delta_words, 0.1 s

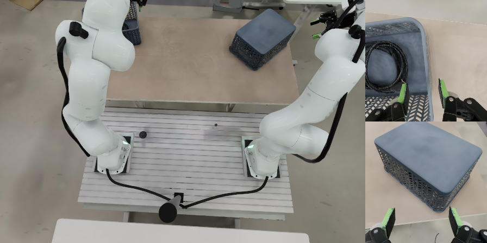R 664 766 783, -79 60 10, 13 0 99, 82. L -263 769 941, -19 97 18, 97 16 18, 50. Camera 933, 0 94 35, 100 0 0

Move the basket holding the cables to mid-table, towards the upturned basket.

R right 0 tipaway 0 L down 23 away 2 tipaway 0 open 1
